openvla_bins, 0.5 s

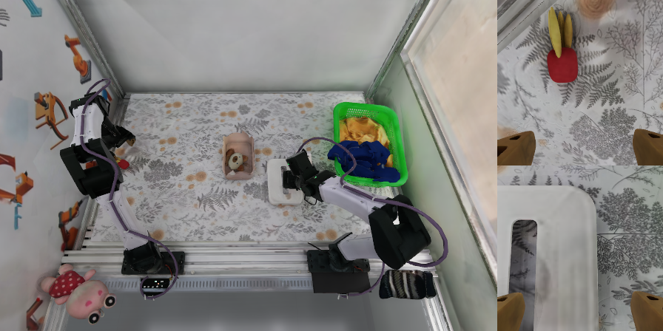R 182 46 996, 1 -7 100, 100 -1 -1, 71. L -467 -54 1004, 1 49 87, 57 -72 40, 66. Camera 952, 1 -49 -87

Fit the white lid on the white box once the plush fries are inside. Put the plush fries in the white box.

128 128 131 128 128 128 192 115 128 128 127 130 130 179
